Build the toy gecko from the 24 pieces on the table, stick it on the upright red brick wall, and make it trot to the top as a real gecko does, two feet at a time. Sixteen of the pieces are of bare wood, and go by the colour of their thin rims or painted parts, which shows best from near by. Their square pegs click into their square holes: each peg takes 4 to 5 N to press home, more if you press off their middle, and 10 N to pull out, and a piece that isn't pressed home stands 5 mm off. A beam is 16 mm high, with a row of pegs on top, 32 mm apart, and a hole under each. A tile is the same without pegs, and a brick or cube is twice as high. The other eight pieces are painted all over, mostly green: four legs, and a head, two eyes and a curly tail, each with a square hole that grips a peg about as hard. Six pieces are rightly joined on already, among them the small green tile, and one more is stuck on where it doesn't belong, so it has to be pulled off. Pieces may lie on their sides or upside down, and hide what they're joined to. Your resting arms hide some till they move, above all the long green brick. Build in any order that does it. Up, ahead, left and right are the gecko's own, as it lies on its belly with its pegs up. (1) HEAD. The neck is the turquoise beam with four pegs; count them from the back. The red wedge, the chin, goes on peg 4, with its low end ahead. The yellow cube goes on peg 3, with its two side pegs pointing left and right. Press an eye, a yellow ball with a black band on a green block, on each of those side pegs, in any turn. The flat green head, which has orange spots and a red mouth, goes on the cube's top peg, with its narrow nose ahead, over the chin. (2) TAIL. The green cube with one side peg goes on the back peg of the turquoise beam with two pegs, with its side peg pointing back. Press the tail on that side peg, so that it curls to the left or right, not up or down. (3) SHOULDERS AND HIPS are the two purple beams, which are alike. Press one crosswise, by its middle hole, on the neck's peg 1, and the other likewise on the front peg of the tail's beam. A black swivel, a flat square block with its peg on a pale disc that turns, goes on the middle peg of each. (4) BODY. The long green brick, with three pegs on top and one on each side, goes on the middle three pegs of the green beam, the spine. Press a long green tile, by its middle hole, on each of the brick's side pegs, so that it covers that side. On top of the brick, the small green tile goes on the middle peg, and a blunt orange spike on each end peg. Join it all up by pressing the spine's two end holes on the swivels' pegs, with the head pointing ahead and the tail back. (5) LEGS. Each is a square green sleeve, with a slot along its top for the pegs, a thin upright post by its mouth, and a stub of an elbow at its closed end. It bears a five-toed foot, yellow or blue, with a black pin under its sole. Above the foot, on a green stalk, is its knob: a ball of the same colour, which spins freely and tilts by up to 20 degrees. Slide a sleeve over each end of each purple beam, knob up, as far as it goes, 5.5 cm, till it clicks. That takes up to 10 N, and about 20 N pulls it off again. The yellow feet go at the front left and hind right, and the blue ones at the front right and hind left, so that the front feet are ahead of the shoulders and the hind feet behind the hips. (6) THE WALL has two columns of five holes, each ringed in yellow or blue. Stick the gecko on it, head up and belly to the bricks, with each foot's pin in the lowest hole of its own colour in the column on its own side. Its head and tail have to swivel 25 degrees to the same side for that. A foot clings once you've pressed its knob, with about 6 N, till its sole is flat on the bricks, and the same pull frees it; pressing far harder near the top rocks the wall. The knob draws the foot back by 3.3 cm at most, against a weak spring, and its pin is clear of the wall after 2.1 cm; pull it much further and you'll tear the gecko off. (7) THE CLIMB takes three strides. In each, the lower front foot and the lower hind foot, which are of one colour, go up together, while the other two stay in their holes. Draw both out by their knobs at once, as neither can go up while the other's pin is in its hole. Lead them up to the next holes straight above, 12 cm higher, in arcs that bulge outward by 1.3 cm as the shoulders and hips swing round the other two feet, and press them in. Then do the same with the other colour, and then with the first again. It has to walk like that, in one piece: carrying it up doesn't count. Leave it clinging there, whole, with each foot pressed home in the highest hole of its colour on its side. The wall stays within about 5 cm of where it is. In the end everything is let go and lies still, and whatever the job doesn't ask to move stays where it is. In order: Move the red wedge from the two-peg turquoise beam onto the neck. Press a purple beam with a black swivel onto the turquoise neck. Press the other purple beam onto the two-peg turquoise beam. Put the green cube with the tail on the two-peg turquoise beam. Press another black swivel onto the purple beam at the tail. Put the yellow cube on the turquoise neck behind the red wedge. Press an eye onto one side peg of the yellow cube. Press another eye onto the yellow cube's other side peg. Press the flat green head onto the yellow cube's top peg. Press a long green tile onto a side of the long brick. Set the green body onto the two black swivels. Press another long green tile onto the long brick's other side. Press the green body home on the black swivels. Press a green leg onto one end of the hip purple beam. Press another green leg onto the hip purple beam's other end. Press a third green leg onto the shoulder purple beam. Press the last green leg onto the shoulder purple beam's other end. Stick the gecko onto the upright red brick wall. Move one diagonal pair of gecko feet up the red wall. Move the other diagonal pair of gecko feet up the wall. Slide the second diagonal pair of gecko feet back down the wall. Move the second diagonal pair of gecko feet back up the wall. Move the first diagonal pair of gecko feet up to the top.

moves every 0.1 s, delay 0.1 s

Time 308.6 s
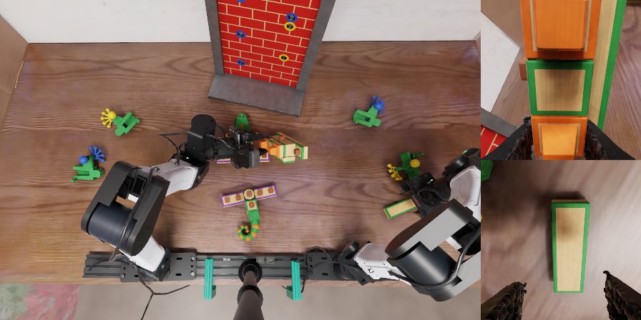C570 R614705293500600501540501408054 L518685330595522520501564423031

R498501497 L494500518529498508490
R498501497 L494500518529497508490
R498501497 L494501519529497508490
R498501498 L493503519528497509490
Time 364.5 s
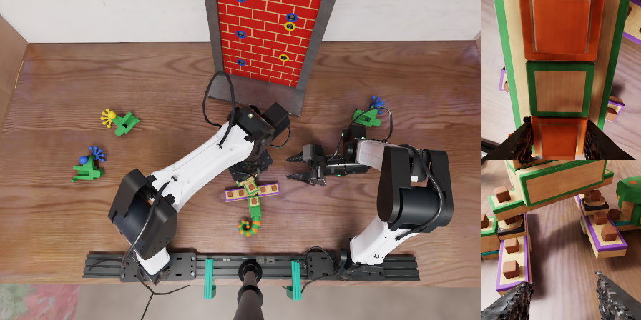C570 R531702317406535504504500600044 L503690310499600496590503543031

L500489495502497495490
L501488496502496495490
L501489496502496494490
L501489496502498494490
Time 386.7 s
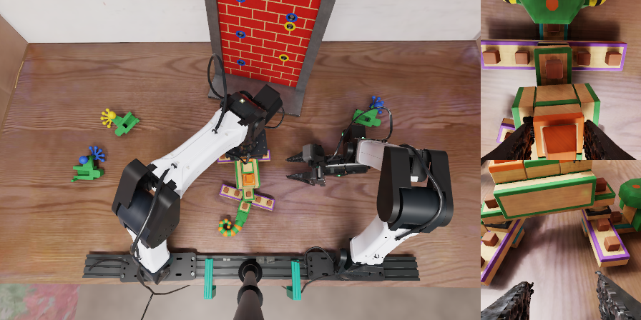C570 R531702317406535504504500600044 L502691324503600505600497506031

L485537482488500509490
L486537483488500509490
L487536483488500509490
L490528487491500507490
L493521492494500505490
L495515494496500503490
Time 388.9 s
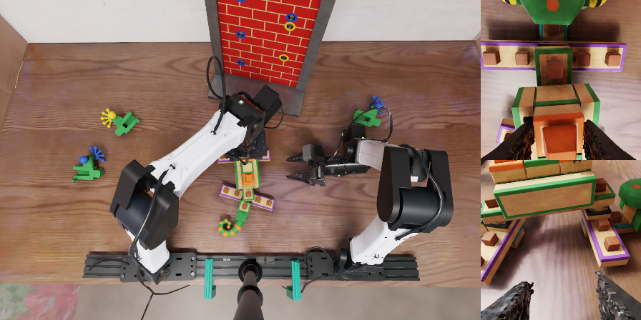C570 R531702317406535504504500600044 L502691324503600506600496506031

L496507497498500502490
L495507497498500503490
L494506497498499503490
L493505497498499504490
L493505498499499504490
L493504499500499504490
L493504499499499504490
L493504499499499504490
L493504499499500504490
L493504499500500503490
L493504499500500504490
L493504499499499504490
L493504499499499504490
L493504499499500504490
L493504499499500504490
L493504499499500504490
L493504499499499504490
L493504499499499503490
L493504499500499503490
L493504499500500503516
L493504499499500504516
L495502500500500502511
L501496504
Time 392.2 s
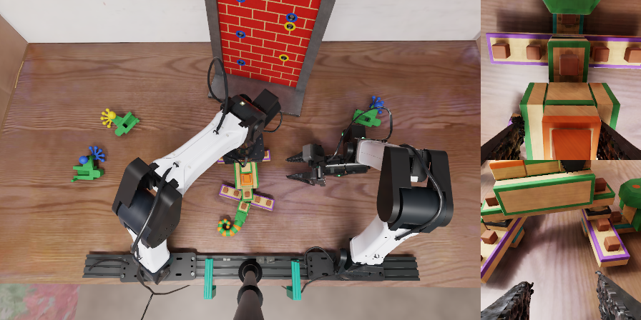C570 R531702317406535504504500600044 L500694322498600502600502506045

L508496502500500497500
L508495502500500497500
L507495503
L507495503
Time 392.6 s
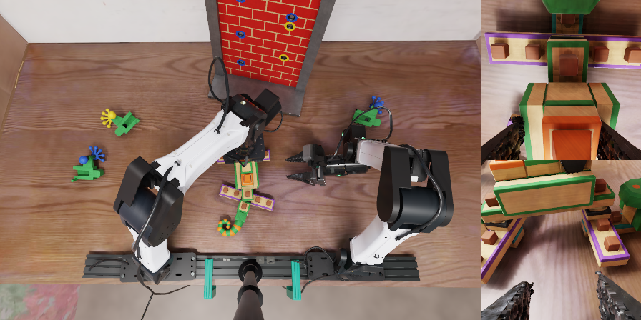C570 R531702317406535504504500600044 L500694322498600502600502507045

L507495503
L507495503
L507495503501500497500
L506496503501500497500
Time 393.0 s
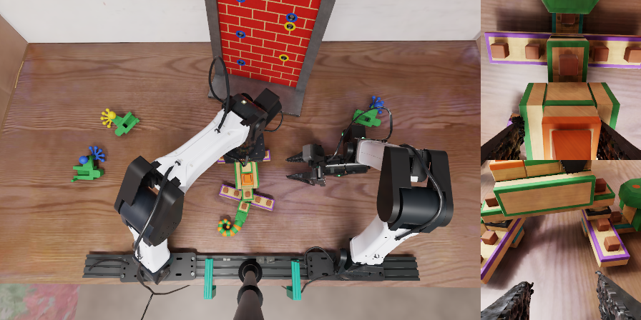C570 R531702317406535504504500600044 L500694322498600501600502506045

L505496502
L505496502
L505496502
L505496502
L505496501
L504496501
L503497501
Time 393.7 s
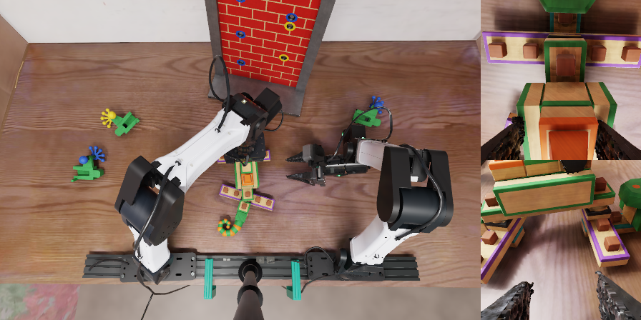C570 R531702317406535504504500600044 L500694322499600501600501507045

L503497502
L503497502
L503497502
L503497502
L503497502
L502497502
L501497502
L501498501
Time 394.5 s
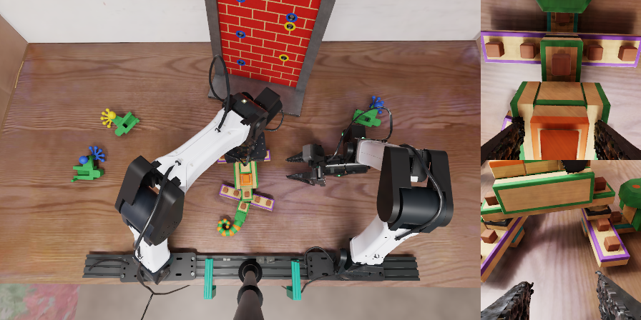C570 R531702317406535504504500600044 L501693322500600501600500507045

L501498501
L500498501
L500498501
L500498501
L500498501
L500498501
L500498501
L500498501
L500498501
L500498500501501500475
L500498500501501500475
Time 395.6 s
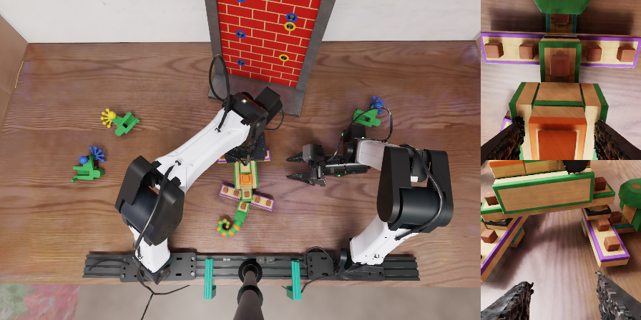C570 R531702317406535504504500600044 L501693322500600501600500507039

L500498501501500500488
L499498501501500500491
L499498501501500500491
L500498501501500500491
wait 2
L500501501
L500503501
L498511497498500502490
L495519494495500504490
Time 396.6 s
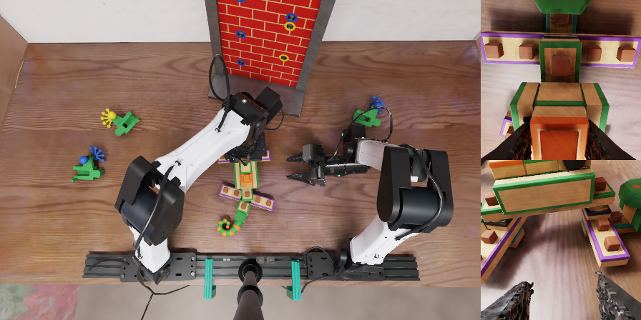C570 R531702317406535504504500600044 L501693322500600501600500507031

L492526490493500505490
L490533487490500507490
L490532486490500507490
L490529486491500507490
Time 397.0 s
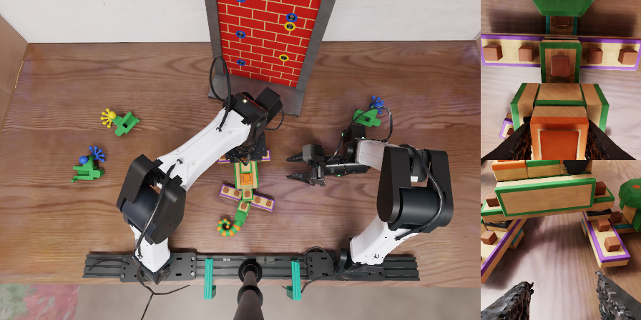C570 R531702317406535504504500600044 L501694322500600501600500507031

L490529486491500507490
L492522490494500505490
L495514493496500503490
L497507496498500501490
L499500500501500500490
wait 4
L498500504500503500490
L497500508500505500490
L497500512500508500490
L496500516501510500490
L495500519501511501490
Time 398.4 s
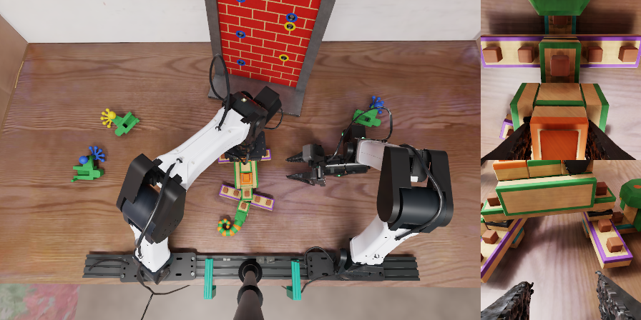C570 R531702317406535504504500600044 L501694323501600500600499504031

L494500520501511501490
L493500521501512502490
L492500521501512502490
L493500516501509502518
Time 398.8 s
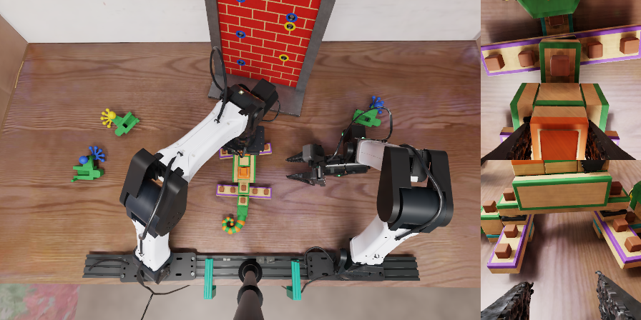C570 R531702317406535504504500600044 L501694328502600500600498494031

L494500511501507502518
L494500507501504503511
L495502504500503503500
L496502503500502503500
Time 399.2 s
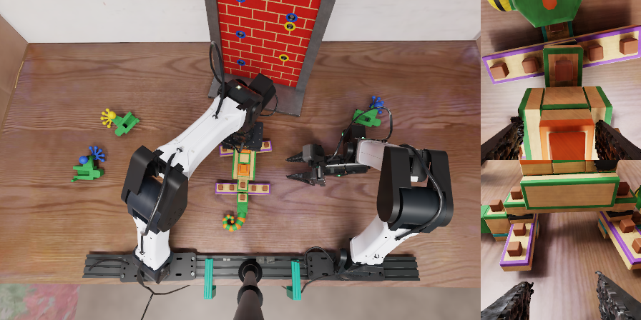C570 R531702317406535504504500600044 L500694330502600501599498490047

L496502503500502502500
R511495500 L496502503500502502500
R521491500 L496502503500502502500
R529478510503502499494 L496485502500502502500
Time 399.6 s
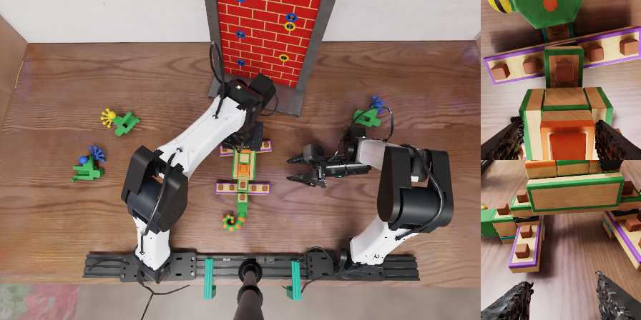C570 R533701316406534503505506600044 L500694330502600502599498490047

R531470516506504497494 L496468502500502502500
R540466521504509495500 L494456503502500502500
R548464524501514493500 L491455503504497501500
R550470522500514492500 L485471501505493502490
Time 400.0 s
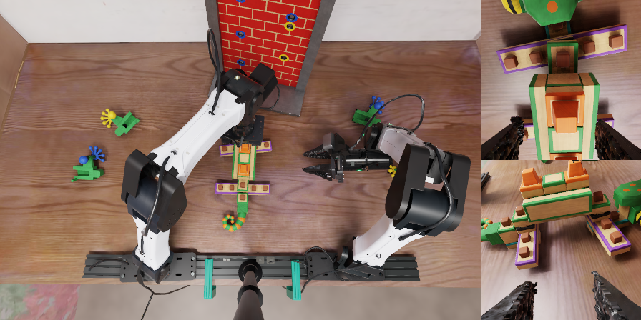C570 R546689321407535512517511598039 L500682330502600502599498490047

R546478516498513493500 L481482500508489502490
R543485510495512494500 L477487497509486502495
R530490506496508496500 L479491495506488503500
R531492505495509496500 L477496494505488504500
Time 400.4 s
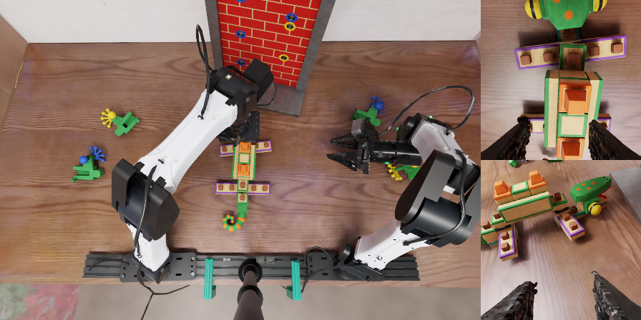C570 R558683325411539523530513594039 L497678330502600509600498498038

R535492503494510497500 L474500494505487504500
R544491504493513497500 L469500492506485504500
R533495503494509497500 L474497494506488503500
R533499501493509498500 L473498494506487503500
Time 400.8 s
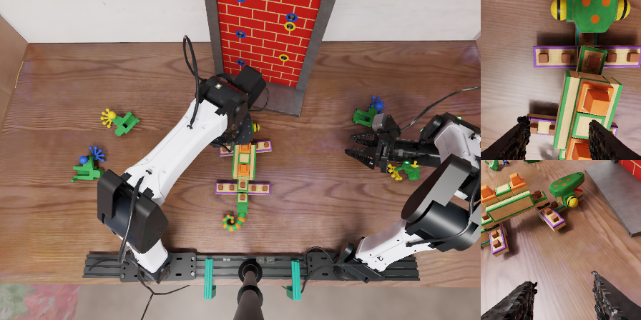C570 R570680326415542533542516589039 L492678329499599515599499510038

R536501499492510499500 L471501493506486503500
R545500499492512499500 L466503491507485504500
R533501499493509499500 L473501493505488504500
R533502497496509498500 L472501493505488504500
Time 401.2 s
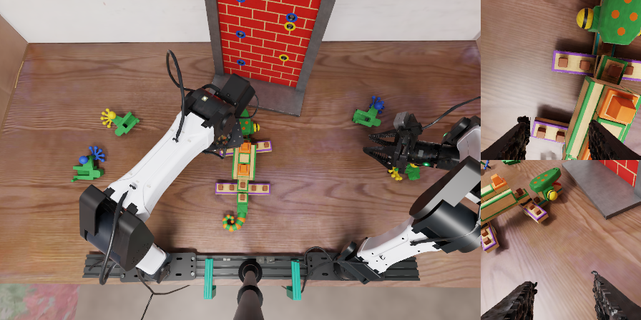C570 R583678326421545541554521581039 L484678327496597523597498524038

R537503495497510498500 L470504493506487504500
R545502494498513497500 L464506490507485504500
R533503495498509498500 L471503492505488504500
R532504493497509498500 L470503493505487504500
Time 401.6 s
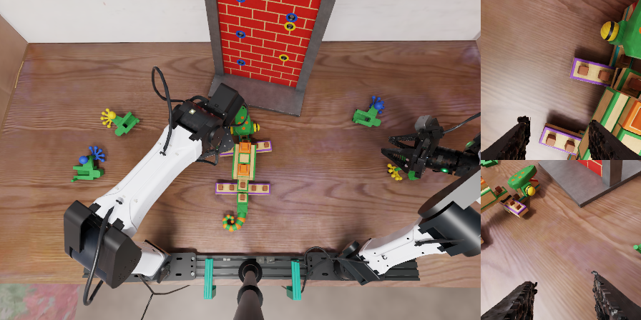C570 R593678325427547550563520575039 L479679326493596528594497533038

R536506492495510499500 L468506493506486504500
R544507489494513499500 L463507490507485504500
R532506492494510500500 L471504491505488504500
R531507490492510501500 L469505491506488504500
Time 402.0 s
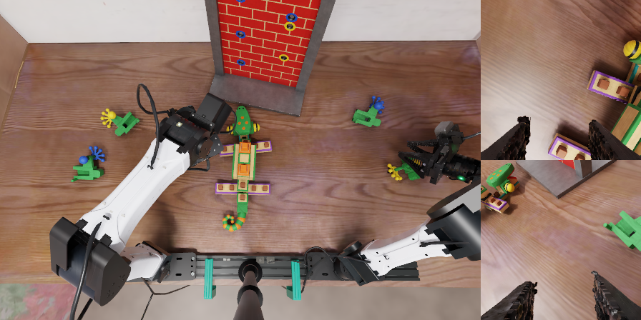C570 R604679322434549557572521566039 L471681324489593534589494545038

R535509488491512502500 L465508491507486504500
R539511486490513503500 L461509489506485504500
R539514483488514505500 L458509489507483505500
R538516482487515506500 L455511488508481505500
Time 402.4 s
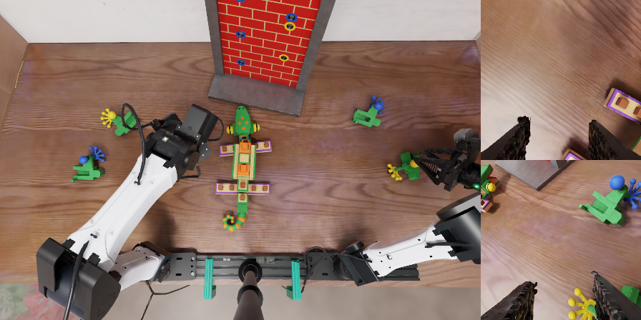C570 R615681319441552562580526554039 L463683323484590540583490555038

R530513484488512505500 L462510488506484505500
R528515483487512507500 L460510488507483505500
R529518482486513508500 L457512489508482504500
R523517484488511508500 L462511488506485505500
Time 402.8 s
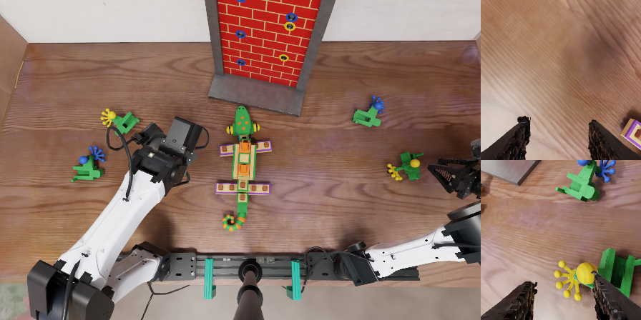C570 R624684314446555564584536540039 L452685321476586545572484568038

R522522481489513507500 L463511487505485505500
R522527480490515505500 L461512488506484505500
R519527479490514505500 L463512487505485505500
R507535480490514509500 L461512486506484505500
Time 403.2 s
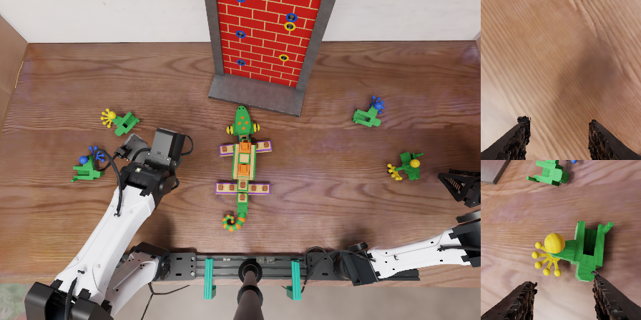C570 R634691307456559567588541522039 L440689318467581549559477578038

R500543483491513509500 L459514486507482504500
R496537486492511509500 L464513486504485504500
R491530497494507509500 L463515485504484504500
R488526508496504507500 L460516486506482504500
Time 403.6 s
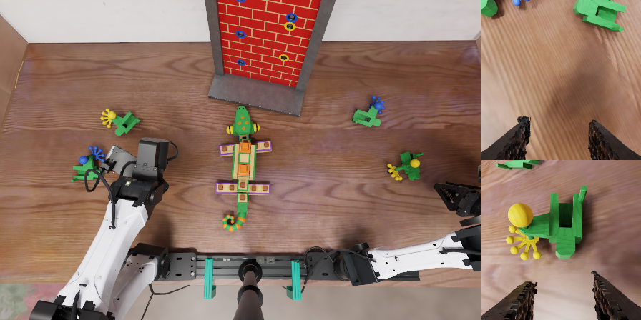C570 R635700304461561568589545511039 L431691317459576551547470583038

R488521508496502506500 L468514485503486504500
R488513506497501507500 L467516485503485504500
R492508503498501506500 L463516487506483504500
R494507501499501504500 L458520484506479504500
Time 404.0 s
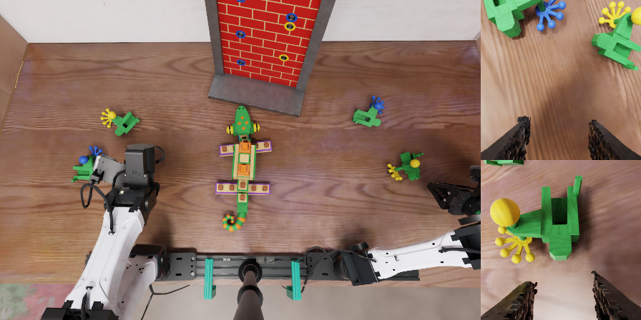C570 R633704306461562568588547507039 L421694316450570551533461586038

R494507501499501504500 L461522483505479503500
R494506501499500504500 L473518484501485503500
R494506501499500504500 L477519485500486502500
R495506501499500503500 L479518489502486502500
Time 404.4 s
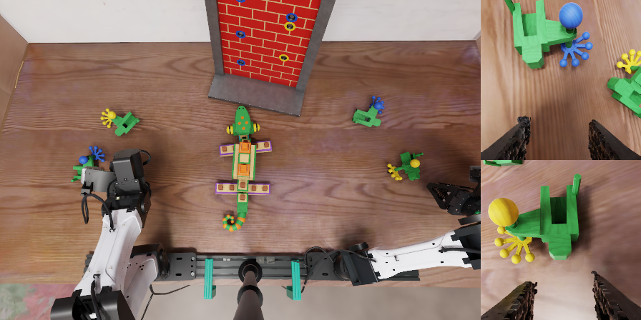C570 R633704306461562568588547506039 L410698315440563548518451586038

R495506501 L479519489501486502500
R495506501499500503500 L485517486498489501500
R495506501499500503500 L487515488496493501500
R495506501499500503500 L489514491496496501500
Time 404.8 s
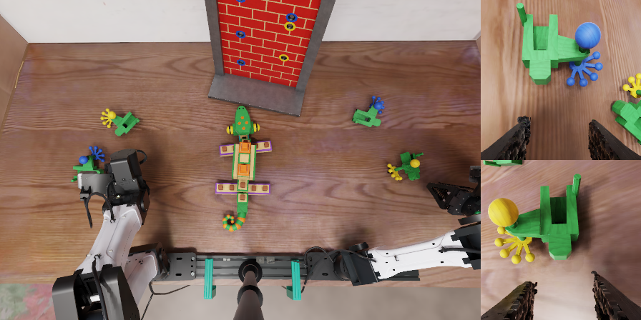C570 R633704306461562568588548506039 L405701315434560545508446584038

R494506501499500503500 L490515492495497501500
R494506501499499503500 L492516492494499501500
R494505501499499503500 L493516492493500501500
R495505501 L494517492493501501500
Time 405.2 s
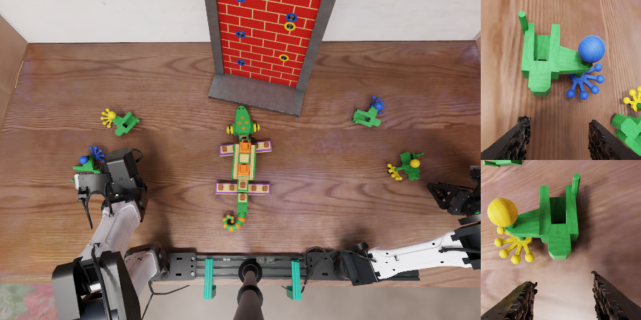C570 R633705306461562568588548506039 L402702316432559544505444583038

R495505501 L495517493493501500500
R495506501 L497515492492501500500
R495506501 L499513491493501500500
R495505501 L500510492494501500500
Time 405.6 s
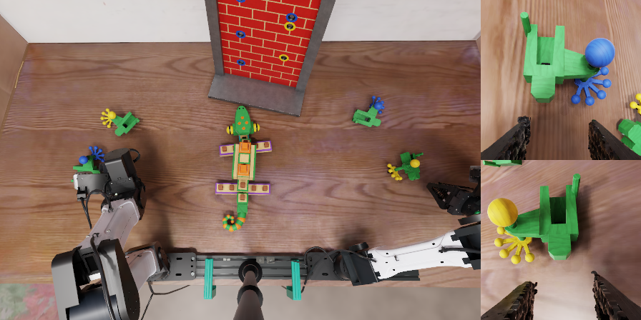C570 R633705306461562568588548506039 L400704316432559543505445583038

R495505501 L500509492494501500500
R495505501 L500510492494501500500
R495505501 L500510492494501500500
R495506501 L500510491494501500500
R495505501 L500509491494501500500
R496504500 L500509491494501500500
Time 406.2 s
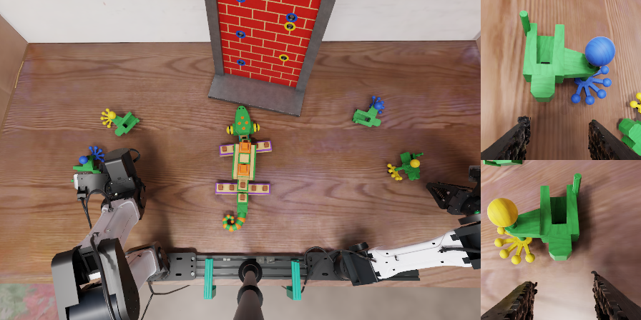C570 R633705306461562568587548506039 L401704317432559543505445583038

R497504500 L500509491494501500500
R497504500 L500509491494501501500
R497504500 L500509491494501501500
R497503500 L500509491494501501500
R497503500 L500509491494501500500
R497503500 L500509491494501500500
R497503500 L500509491494501500500
R497503500 L500509491494501501500
R497503500 L500509491494501501500
R498502500 L500508492495500500500
R498502500 L500507493496500500500
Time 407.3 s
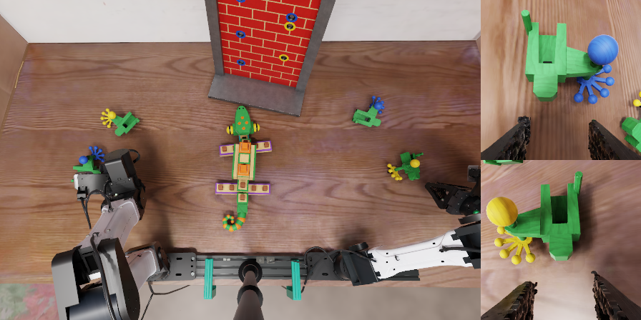C570 R632705306460562568587549506039 L401704316433560543506446584038

R498502500 L500507493496500500500
R498502500 L500507493496500500500
R498502499 L500506493496500500500
R499501500 L500507493496500500500
L500506494496500500500
L500505495497500500500
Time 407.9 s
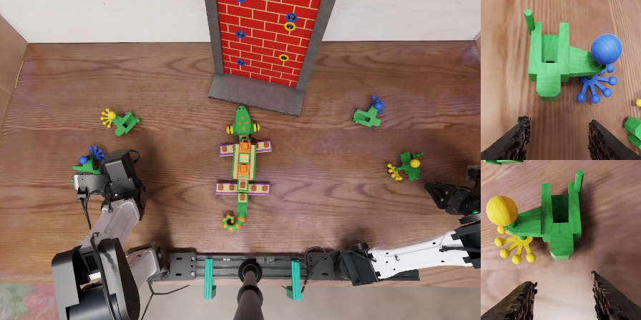C570 R632706306460562567587549506039 L401705315433561542506447585038

L500505495497500500500
L499505495497500501500
L499505495497500500500
L499504495497500500500
L500504496
L500504497
L500504497
L501504497
L500504497
L500504497
L500504497
L500504497
L501504497
L501503497
L500503497
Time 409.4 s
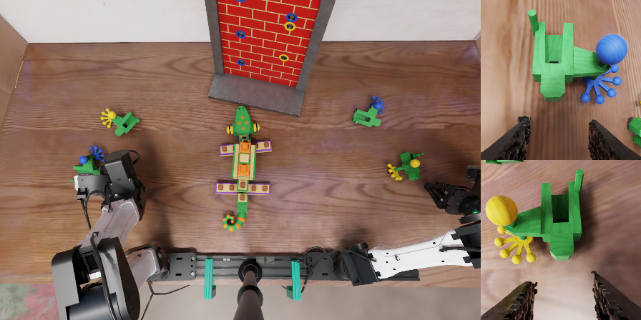C570 R632706306460562567587549506039 L400706315433561541506448585038

L500502498
L500502498
R496505505 L495506501
R493509510 L490510504499500501500
R490511513 L487514505
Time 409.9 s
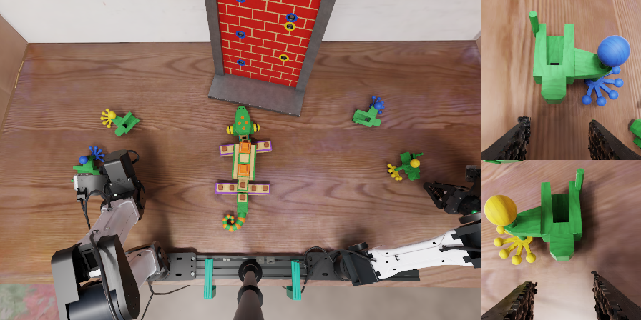C570 R631708308459562567587549507039 L398706316432560541505448585038

R490510513 L488515505
R493505510 L493511503497501500500
R495503509501502502500 L495509503
R497502509 L494505506
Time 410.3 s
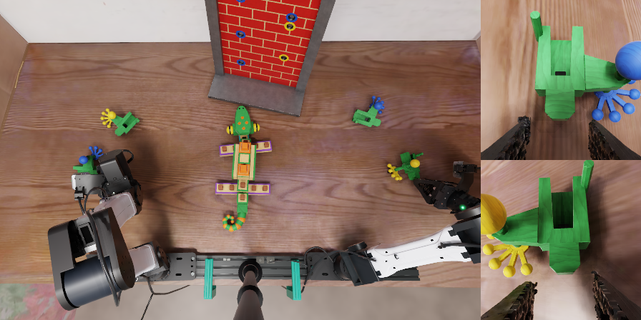C570 R628711311459563566587550507039 L395711317432561540505450586038

R497502508 L493504506
R496502508 L493503507
R496502508 L493502508
R496503508 L493501509
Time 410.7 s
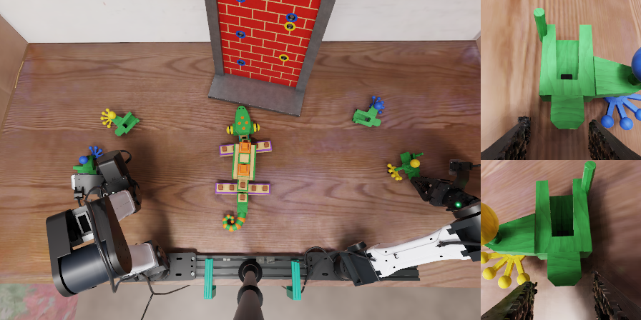C570 R627713313459563566587550506039 L393714317432562539505451587038

R497502507 L493500510
R498500505 L495497510
R499499503 L496495509
R500498502 L497495508
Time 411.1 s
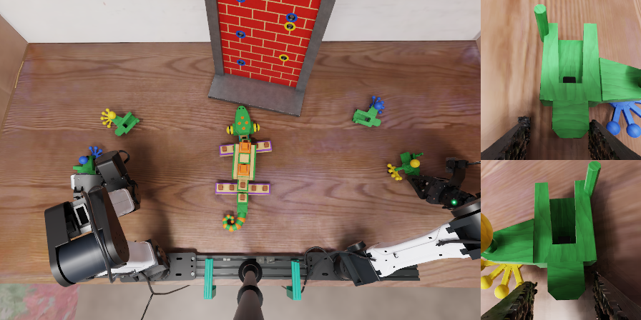C570 R626714314459563566586550506039 L393715317432562539505451587038

R500498502 L497495508
R500498502 L497495508
R501498502 L497495508
R501498502 L497495508
R501498502 L498495507
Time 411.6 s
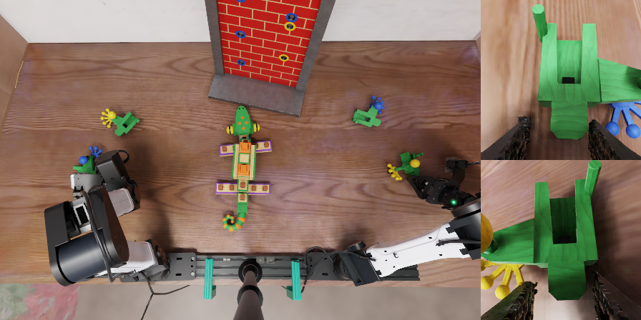C570 R626714314459563566586551505039 L392715318432562539506451587038

R501498502 L498496505
R501498502 L499497503
R501498502 L499498502
R501499502 L499498502
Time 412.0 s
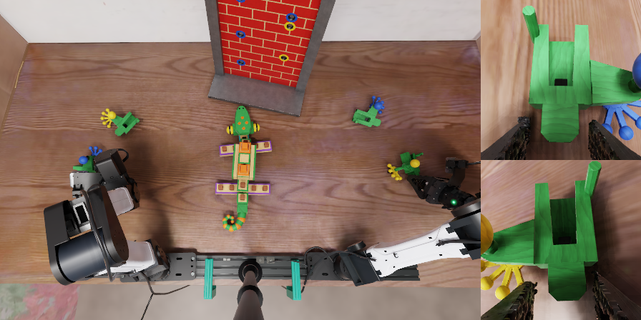C570 R626714315459563566586550506039 L392714319432562540506450587038

L499498502
L499498502
L499497502
L499498502
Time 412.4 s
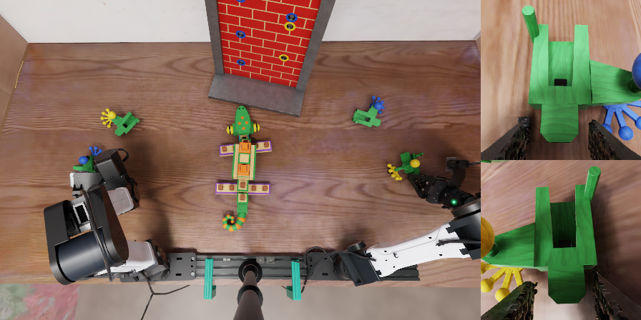C570 R626714315459562567586550506039 L392714319432562540506450587038

hold
hold
hold
R500500500500500500474 L500499500500500500474
R500500500500500500474 L500499500500500500474
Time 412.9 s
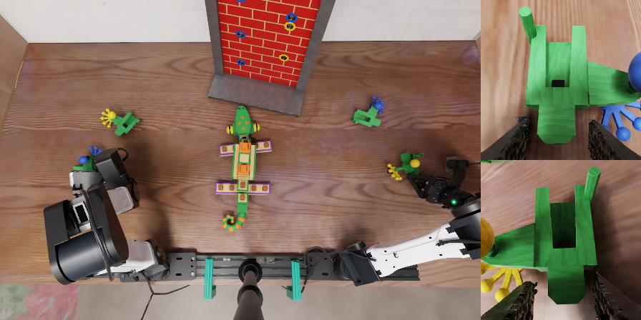C570 R626714315459562567586550506032 L392714319432562540506450586031

R500500500500500500488 L500499500500500500488
R500500500500500500491 L500499500500500500491
R500500500500500500491 L500499500500500500491
R500500500500500500491 L500499500500500500491
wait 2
R499483500 L500483500
R499466500 L500467499
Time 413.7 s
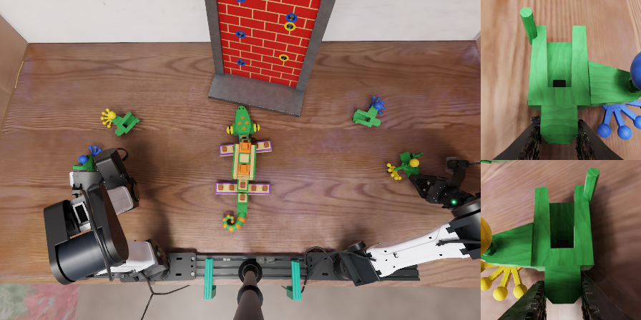C570 R626714315459562567586551506022 L392714319433562539506451587021

R494458500503494497490 L501462501499503501490
R494453502507488490490 L501464506498507503490
R487460503510481485490 L504476505493513502490
R480468502512477484490 L507485502488517502490
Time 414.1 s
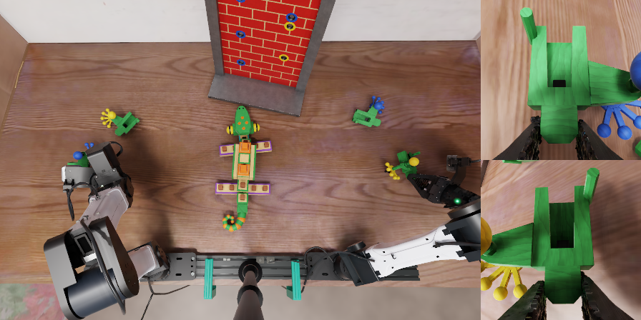C570 R619705313451559564581557509022 L393704318434565538509456589021

R473474500513475483490 L509488503487520502490
R469478498513475482490 L510488504487521502490
R478483497511481485490 L507490505492516502490
R473487495509481488490 L507490506492516502490
